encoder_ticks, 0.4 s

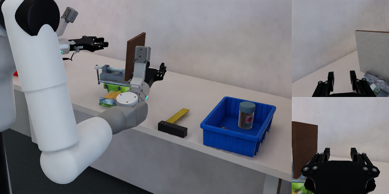R joints -2 17 -14 -93 14 -14 2, 540 -158 183, 94 30 18, 30 -95 1, 44. L joints -11 21 23 -98 -13 10 0, 575 101 211, 91 -40 -5, -41 -89 -19, 31. Camera -476 -856 609, 74 54 -40, 59 -81 0
2030,2237,1889,992,2209,1885,2073,44,1924,2292,2312,929,1896,2160,2045,31

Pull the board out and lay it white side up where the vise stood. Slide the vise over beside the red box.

2089,2082,1838,1316,2109,1527,2013,42,1960,2264,2259,848,1812,2464,2122,25
